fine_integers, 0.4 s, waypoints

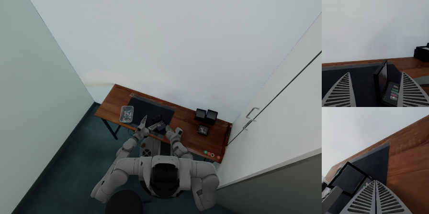R 443 -9 40, 81 29 -50, -10 -78 -61, 0. L 477 124 88, 84 -48 -25, -49 -87 0, 119. Camera -182 3 1397, 52 4 -85, 5 -100 -1
44334,-908,4030,-22829,5150,-11330,0,47673,12412,8764,21899,-5716,16961,11880

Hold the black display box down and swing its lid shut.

44601,-572,3252,-22791,5087,-11391,0,47925,11995,8389,21932,-5571,17017,11239
